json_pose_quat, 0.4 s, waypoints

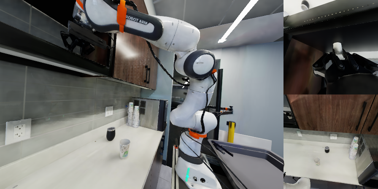R 625 314 691, 76 -22 -62, 28 96 -1, 35. Camera 106 576 505, 38 -92 -1, -92 -38 8
{"arm": {"position": [0.625, 0.314, 0.691], "rotation": [0.434, 0.125, 0.890, -0.064], "gripper": 0.035}}

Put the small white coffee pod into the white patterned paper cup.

{"arm": {"position": [0.609, 0.313, 0.706], "rotation": [0.432, 0.125, 0.891, -0.062], "gripper": 0.019}}
